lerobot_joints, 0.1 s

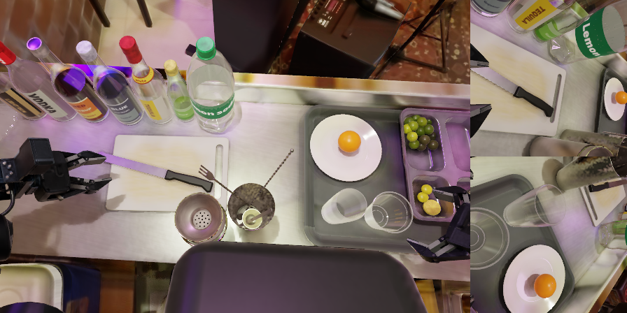R joints 47 -31 -36 -141 -2 32 72, 248 -315 146, 35 59 -73, 86 -50 0, 107. L joints 34 33 31 -129 -1 22 -79, 294 322 139, 33 -65 -68, -92 -40 -6, 41. Camera 139 32 810, 29 2 -96, 7 -100 0
{"right_j1.pos": 47.4, "right_j2.pos": -31.1, "right_j3.pos": -36.3, "right_j4.pos": -141.4, "right_j5.pos": -2.0, "right_j6.pos": 32.4, "right_j7.pos": 72.3, "right_grip.pos": 100, "left_j1.pos": 34.4, "left_j2.pos": 32.7, "left_j3.pos": 30.8, "left_j4.pos": -128.8, "left_j5.pos": -1.0, "left_j6.pos": 22.2, "left_j7.pos": -79.5, "left_grip.pos": 38}

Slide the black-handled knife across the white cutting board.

{"right_j1.pos": 47.4, "right_j2.pos": -31.1, "right_j3.pos": -36.3, "right_j4.pos": -141.4, "right_j5.pos": -2.0, "right_j6.pos": 32.4, "right_j7.pos": 72.3, "right_grip.pos": 99, "left_j1.pos": 25.8, "left_j2.pos": 41.1, "left_j3.pos": 17.6, "left_j4.pos": -122.6, "left_j5.pos": -1.8, "left_j6.pos": 17.0, "left_j7.pos": -82.2, "left_grip.pos": 37}
